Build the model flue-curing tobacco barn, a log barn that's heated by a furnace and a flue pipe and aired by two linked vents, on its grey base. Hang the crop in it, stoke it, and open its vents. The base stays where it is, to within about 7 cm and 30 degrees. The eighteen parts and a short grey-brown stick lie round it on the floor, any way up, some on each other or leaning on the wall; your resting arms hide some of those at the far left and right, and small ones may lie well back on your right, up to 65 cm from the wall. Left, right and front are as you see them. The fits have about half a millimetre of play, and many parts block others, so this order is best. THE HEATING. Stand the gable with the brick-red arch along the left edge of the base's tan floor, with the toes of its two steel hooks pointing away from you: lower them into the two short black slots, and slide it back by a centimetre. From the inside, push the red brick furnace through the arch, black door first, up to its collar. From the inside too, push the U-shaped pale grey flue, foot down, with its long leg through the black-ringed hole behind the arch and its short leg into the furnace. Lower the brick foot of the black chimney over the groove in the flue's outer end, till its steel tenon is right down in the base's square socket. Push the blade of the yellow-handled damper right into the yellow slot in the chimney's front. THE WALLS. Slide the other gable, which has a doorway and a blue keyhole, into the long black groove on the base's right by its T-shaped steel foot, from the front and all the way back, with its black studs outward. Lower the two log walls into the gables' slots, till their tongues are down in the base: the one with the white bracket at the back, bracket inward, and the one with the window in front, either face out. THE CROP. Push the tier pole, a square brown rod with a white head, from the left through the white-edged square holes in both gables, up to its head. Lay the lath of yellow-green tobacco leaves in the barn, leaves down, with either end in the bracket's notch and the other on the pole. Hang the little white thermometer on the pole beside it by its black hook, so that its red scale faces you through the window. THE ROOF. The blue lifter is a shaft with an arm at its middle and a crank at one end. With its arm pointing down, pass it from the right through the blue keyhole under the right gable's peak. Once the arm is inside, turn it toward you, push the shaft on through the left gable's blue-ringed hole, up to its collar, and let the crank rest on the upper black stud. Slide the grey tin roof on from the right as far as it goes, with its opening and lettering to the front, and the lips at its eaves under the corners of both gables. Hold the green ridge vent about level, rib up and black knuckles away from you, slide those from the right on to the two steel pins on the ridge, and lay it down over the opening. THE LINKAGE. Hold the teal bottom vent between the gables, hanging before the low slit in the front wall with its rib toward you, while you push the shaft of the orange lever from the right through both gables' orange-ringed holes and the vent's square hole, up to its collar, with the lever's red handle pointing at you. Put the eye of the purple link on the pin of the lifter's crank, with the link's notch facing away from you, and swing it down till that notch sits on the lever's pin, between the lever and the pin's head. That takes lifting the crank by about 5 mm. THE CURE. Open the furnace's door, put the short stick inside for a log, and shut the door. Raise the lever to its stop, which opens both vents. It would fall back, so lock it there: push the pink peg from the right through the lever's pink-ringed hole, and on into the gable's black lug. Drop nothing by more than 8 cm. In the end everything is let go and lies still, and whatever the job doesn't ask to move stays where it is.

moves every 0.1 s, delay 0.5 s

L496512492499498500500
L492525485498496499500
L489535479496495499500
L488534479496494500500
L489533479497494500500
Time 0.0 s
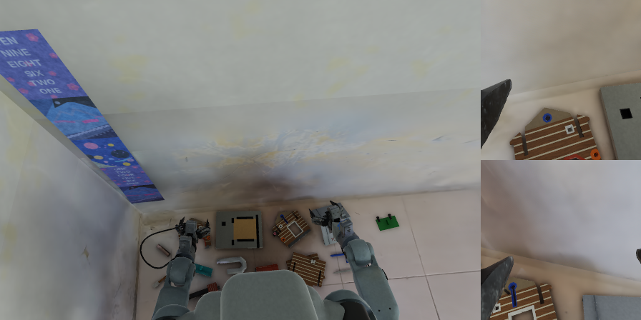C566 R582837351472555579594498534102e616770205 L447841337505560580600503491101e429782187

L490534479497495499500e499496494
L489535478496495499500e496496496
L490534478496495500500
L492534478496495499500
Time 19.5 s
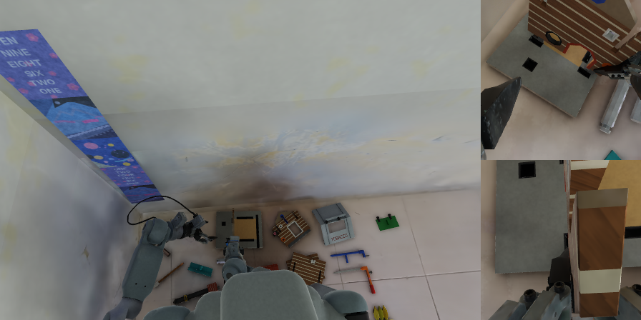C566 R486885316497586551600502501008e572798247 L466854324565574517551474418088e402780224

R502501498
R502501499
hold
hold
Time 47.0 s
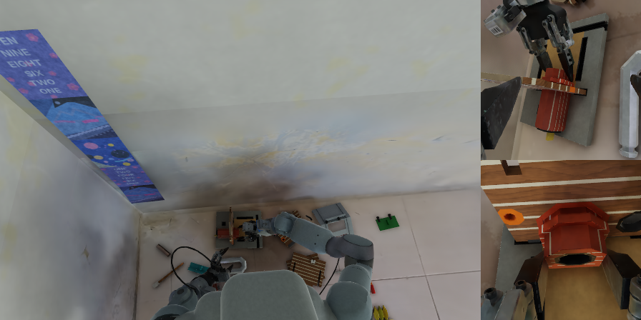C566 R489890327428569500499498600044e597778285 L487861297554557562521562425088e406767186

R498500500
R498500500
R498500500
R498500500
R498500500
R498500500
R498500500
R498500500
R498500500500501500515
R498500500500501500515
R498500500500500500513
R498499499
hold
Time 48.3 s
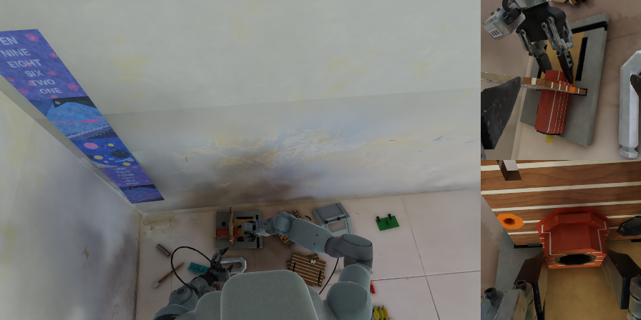C566 R489890327428569500499498600044e597778285 L487861297554557562521562425088e406767186

hold
hold
hold
hold
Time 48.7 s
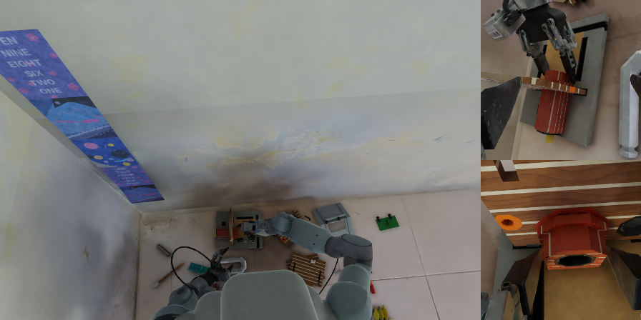C566 R488890327428569501499498600058e597778285 L487861297554557562521562425088e406767186

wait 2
R509491500
R519482500
R520481491500499499486
R514482479500498499486
R503489467500498498490
R499497461500498497500
R494499459499497498500
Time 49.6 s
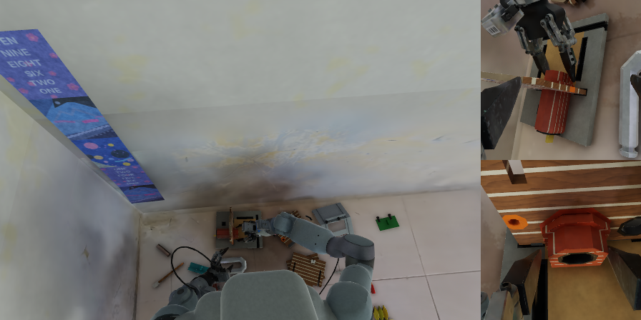C566 R493887327428570500499498600058e601776284 L487861297554557562521562425088e406767186

R497500470
R498500476500499499500e505503489
R499500478500499498500
R497499480500499499500
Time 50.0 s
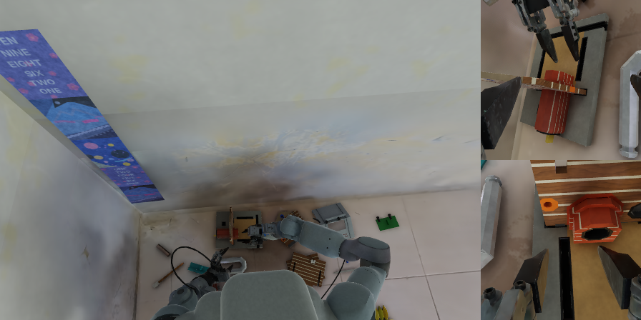C566 R496883317431572499497498600045e609773281 L487861297554557562521562425088e406767186

R498499486500499499500
R500501487
R500500489
R500500490500499499500
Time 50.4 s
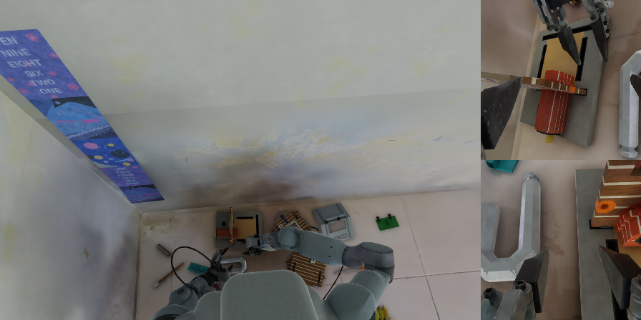C566 R496884305433574497494499600045e612773277 L487861297554557562521562425088e406767186

R500501491
R499500492
R500501492
R500501493
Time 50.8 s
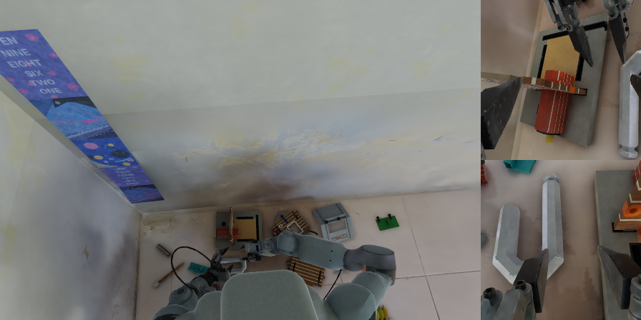C566 R495883301434575496493499600045e613773276 L487861297554557562521562425088e406767186

R500501496
hold
hold
hold
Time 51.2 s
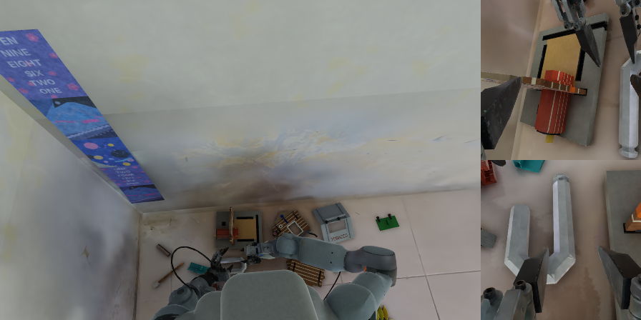C566 R495883298434575496493499600045e613773275 L487861297554557562521562425088e406767186

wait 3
R495506499
R491512499500500499500
R492511498
R494509500
R495509500
R494508500
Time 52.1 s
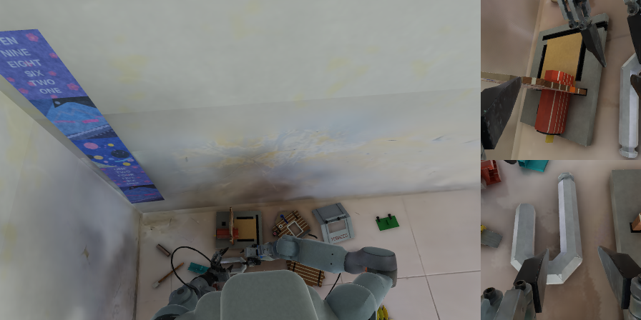C566 R495884297435576496493499600045e612774274 L487861297554557562521562425088e406767186

R497505500
R497504500
R496505500
R495506500
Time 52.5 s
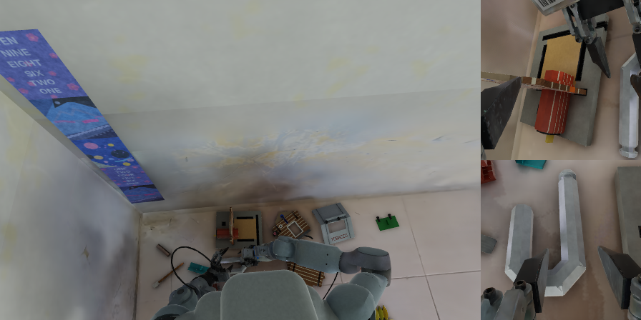C566 R491888296435576496493499600045e609776275 L487861297554557562521562425088e406767186

R495507500
R497504500500500500460
R499502500500500500460
R500501501500500500467
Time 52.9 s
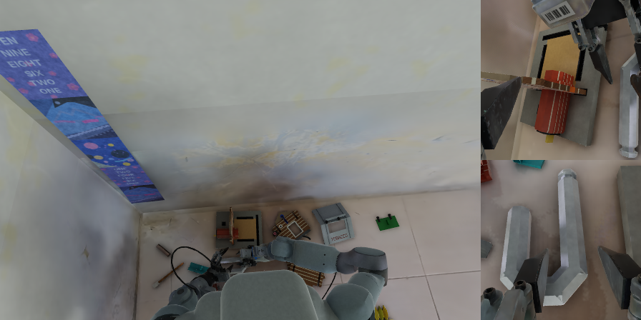C566 R490890296435576496493499600045e607778275 L487861297554557562521562425088e406767186

R500501501500500500479
R500501501500500500479
R500501501500500500479
hold
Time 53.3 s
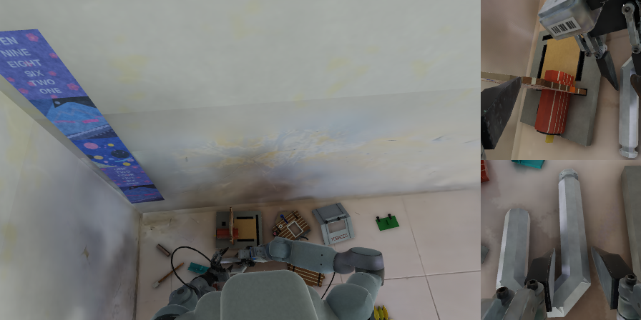C566 R489891296435576496493499600022e605779275 L487861297554557562521562425088e406767186

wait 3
R501487500
R501473500
R508469508502500502490
R516472516504500503490
R523480518505500502490
R523486518505499502490
R524491519505499502490
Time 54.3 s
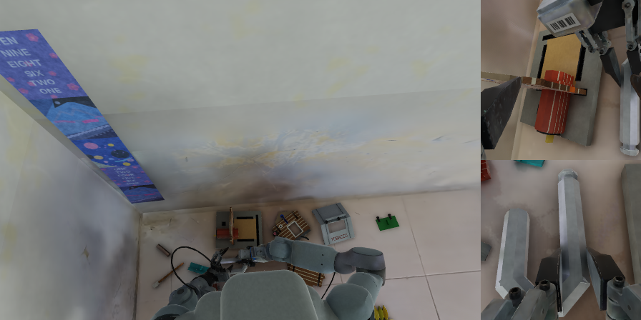C566 R491888296437577496493500600022e608777275 L487861297554557562521562425088e406767186

R529495522505500502490
R519496516504500502490e511493493
R520497517503500501490e509494493
R522496518503500501490
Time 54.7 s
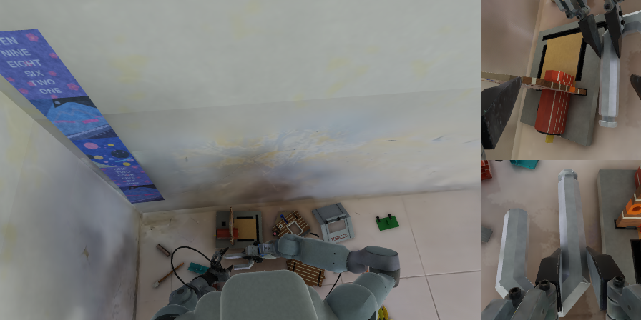C566 R499881301434575500492494599022e616770274 L487861297554557562521562425088e406767186

R531498525504501500490
R520497518503501501490
R515498522
R515499527
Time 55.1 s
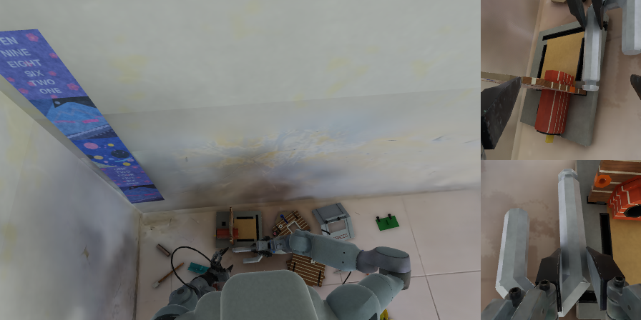C566 R508879308433574503491488599022e622766273 L487861297554557562521562425088e406767186

R520500536502502501490
R513499525
R498503522498502502490
R485506527494501503490
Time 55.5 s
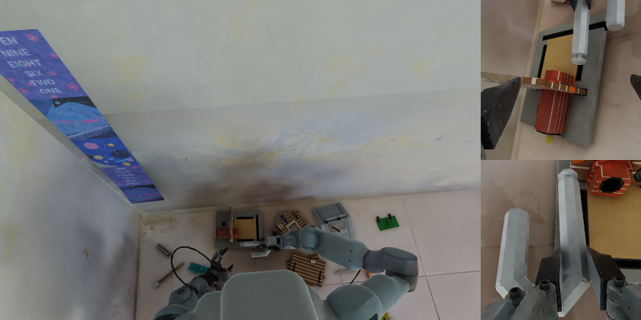C566 R518880315433574506492485599022e624763272 L487861297554557562521562425088e406767186

R482506535495502503490
R491503528498502502490
R491504518497502501490
R487505513496502501490
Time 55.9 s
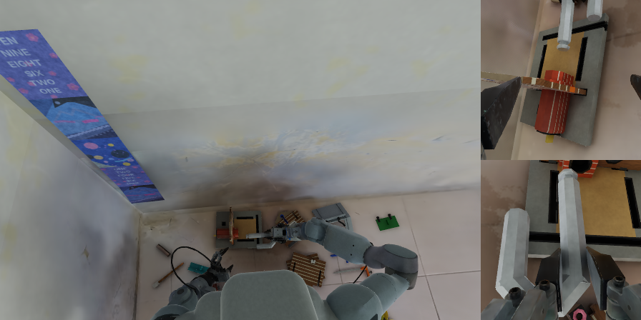C566 R523881324432573506494486599022e622764275 L487861297554557562521562425088e406767186

R483502514497501502490e481512506
R488501512497501502490
R491501510498501502490
R492501507498501501490
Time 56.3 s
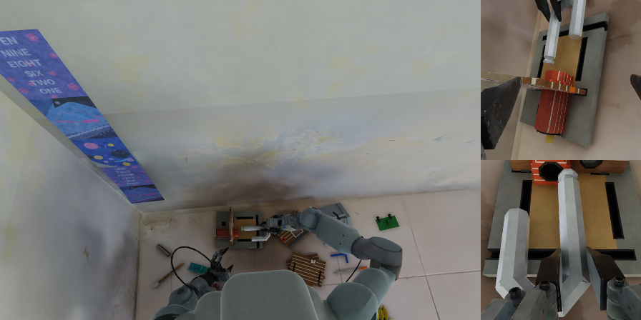C566 R518884334430572503496492600022e614769280 L487861297554557562521562425088e406767186

R492499508
R492498508499501501490
R491498507
R489498507499500502490
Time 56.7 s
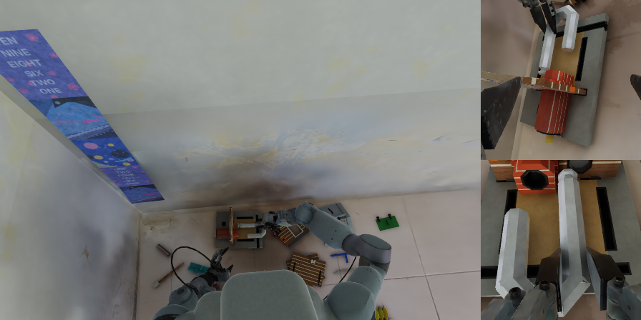C566 R513886337429570500497497600022e608772283 L487861297554557562521562425088e406767186

R489497506
R490497505
R490497503
R491497502
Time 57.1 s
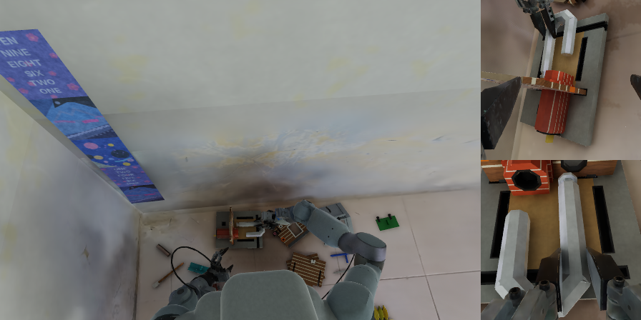C566 R512887339429571499498499600022e605774284 L487861297554557562521562425088e406767186

R491497502
R491497502
R491497502
R491497502
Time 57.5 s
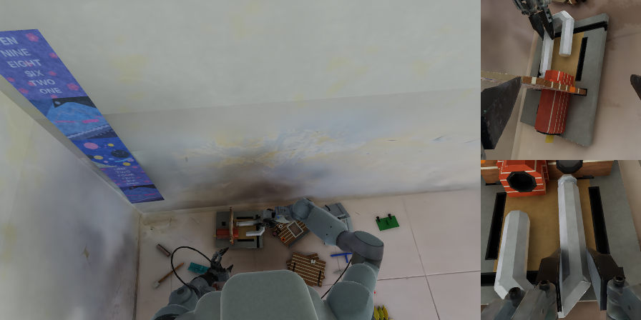C566 R511887340429570498498500600022e603774285 L487861297554557562521562425088e406767186

R491497502
R491497502
R491497502
R491497502
R491497502
R491497502
R491496502501501506490
R491496502502501510490
R497499500501501506490
R503501501
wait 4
R497499500
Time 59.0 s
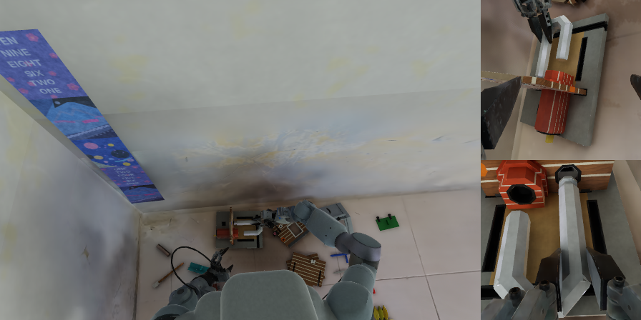C566 R509886340423564500499498600022e602776284 L487861297554557562521562425088e406767186

R495499500
R493499500
R491499500
R491499499
R493499499
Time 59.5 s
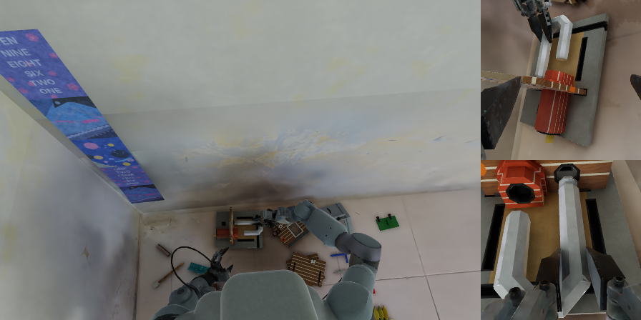C566 R509887340423564501499498600022e602776284 L487861297554557562521562425088e406767186

R493499500
R493499500
R493499499
R493499499
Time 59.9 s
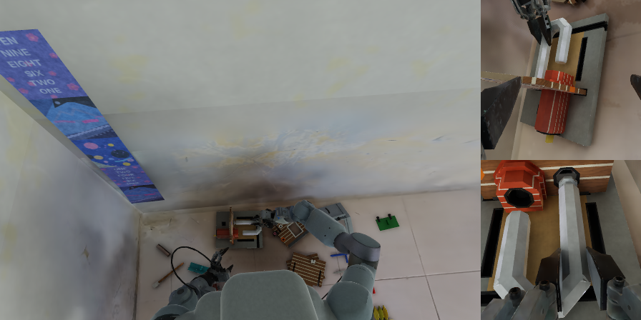C566 R508887340423564501499498600022e601776284 L487861297554557562521562425088e406767186

R493499499
R493499499
R493499499
R493499499
R493499499
R493499499
R493499499
R493499499
R493499499
R496499500
R499499500
R499499500
R502500500
R505500500
R505500499
R503500499
hold
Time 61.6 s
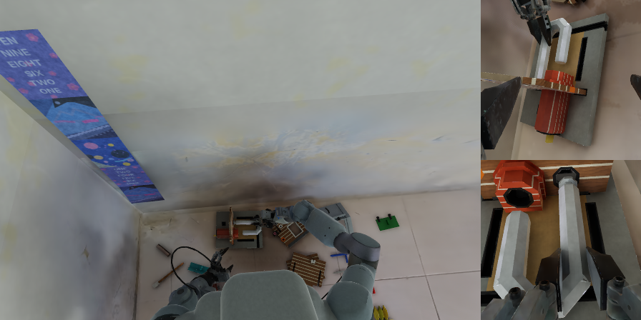C566 R508887341423564501499498600022e601776284 L487861297554557562521562425088e406767186

hold
hold
R500499499499500502490
R500498499500499504490
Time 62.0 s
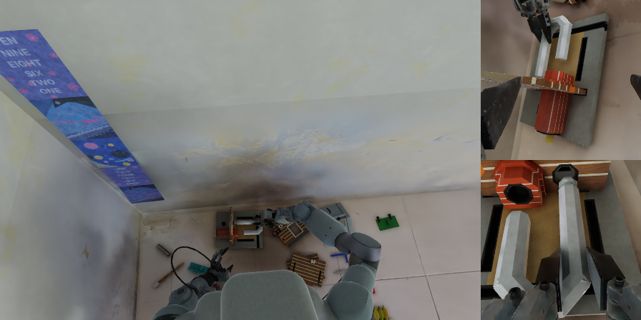C566 R509887341423564501499498600022e601776284 L487861297554557562521562425088e406767186

R498500501
R495500501
R493499500
R493499500
R492499500
R492499500
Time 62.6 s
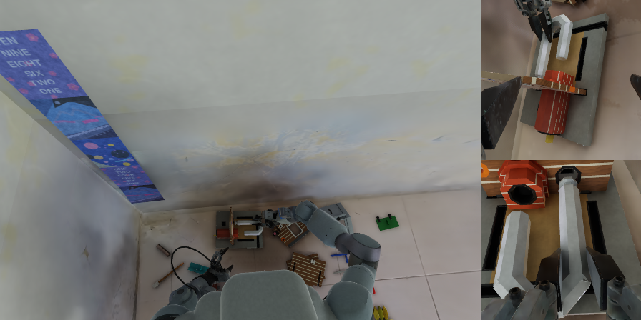C566 R509886340421562500498498600022e601776284 L487861297554557562521562425088e406767186

R494499500
R494500499
R494500499
R494499499
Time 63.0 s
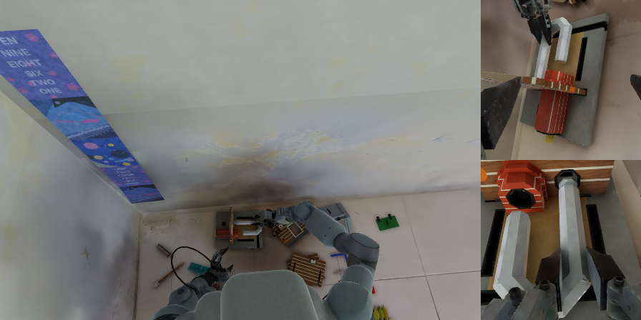C566 R507886340421562500499498600022e600776284 L487861297554557562521562425088e406767186

R494499499
R494499499
R494499499
R494499499
R494500499
R494500499
R494499499
R495500499
R497500499
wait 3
R497500500
